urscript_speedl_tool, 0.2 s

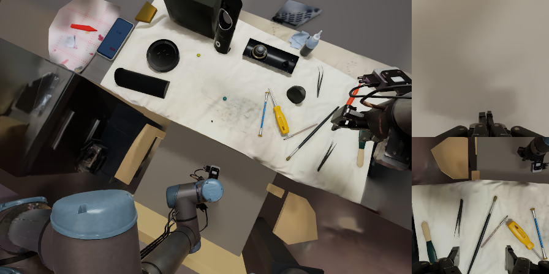R 313 506 74, 0 100 0, -90 0 43, 64. L -61 985 -126, -11 99 -10, -68 0 73, 3. Camera 1000, -7 99 12, 100 7 0

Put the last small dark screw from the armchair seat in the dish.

speedl(in_tool([0.000, 0.000, 0.000, 0.00, 0.00, 0.00]), a=5) # right
rq_move(70) # right
speedl(in_tool([0.004, -0.001, -0.038, 0.00, 0.00, 0.00]), a=5) # left
rq_move(254) # left
